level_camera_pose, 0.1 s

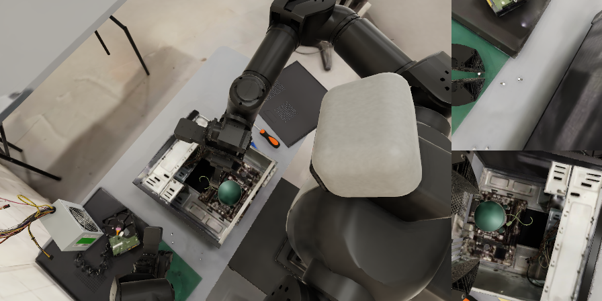R -12 731 220, -8 100 3, 35 0 94, 92. L -215 956 -32, 2 97 25, 100 0 -9, 6. Camera 985, 0 93 35, 100 0 0
R497683305492600503535500594092 L446739242502597525600500491006

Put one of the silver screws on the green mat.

L445740240502597525600500492000
